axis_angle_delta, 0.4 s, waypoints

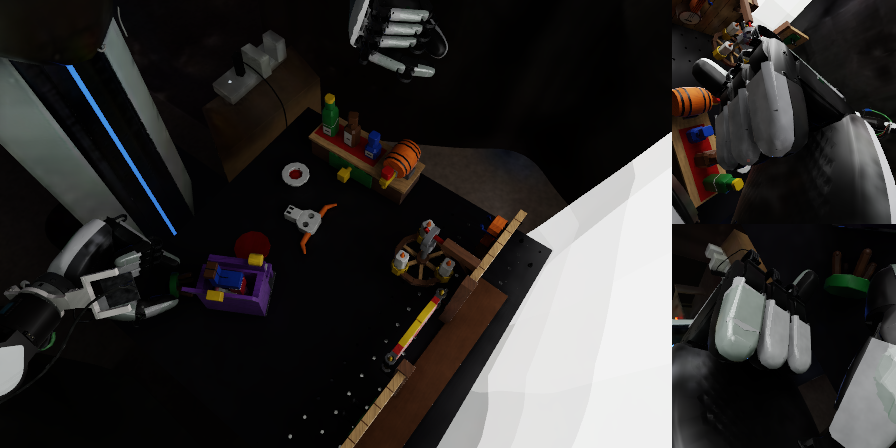R 287 -160 39, 37 34 -86, 67 -74 0, 42, tips 38 105 71, 39 39 77, 24 75 5, 40 72 -8, 55 71 -20. L 435 271 213, 73 9 -68, 21 -97 10, 29, tips 17 -100 81, 18 -44 82, 14 -73 18, 31 -74 7, 48 -74 -3. Camera 628 -214 665, -28 38 -88, 80 59 0

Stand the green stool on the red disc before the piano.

right position: 0.4 0.4 -1.7; rotation: 0.57 -0.26 -0.78 0.3; gripper: 4.9; thumb: 0.0 0.0 0.0; index: 0.0 0.0 0.0
left position: 0.0 0.0 0.0; rotation: -0.36 -0.93 0.00 0.1; gripper: 3.5; thumb: 0.0 0.0 0.0; index: 0.0 0.0 0.0; middle: 0.0 0.0 0.0
